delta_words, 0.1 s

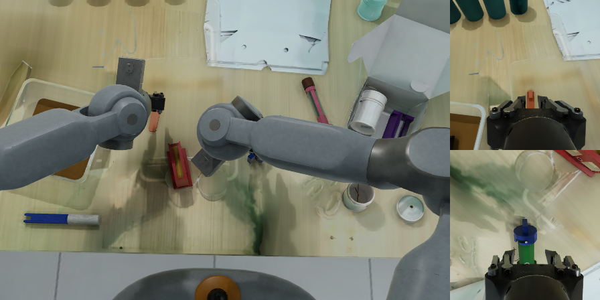R 76 1183 424, 26 92 28, -67 -3 74, 55. L -157 1163 517, 7 87 49, 99 0 -15, 22. Camera 1251, 0 95 32, 100 0 0

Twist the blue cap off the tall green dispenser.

R right 5 up 1 away 1 tipaway 2 ccw 1 tipright 3 open 1 L up 1 away 1 tipaway 0 open 1
